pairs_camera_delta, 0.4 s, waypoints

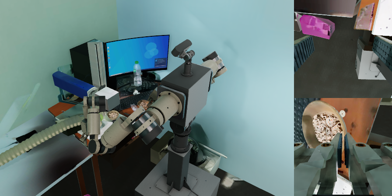R 14 55 2058, -45 56 69, 75 66 -6, 3. L -351 272 1618, -3 82 58, 57 -46 68, 76. Camera 1271, 0 -83 -56

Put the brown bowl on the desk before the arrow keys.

R: position x=+58 y=-29 z=+49 rotation rx=-0.4 ry=+9.7 rz=+6.5 grip=-3
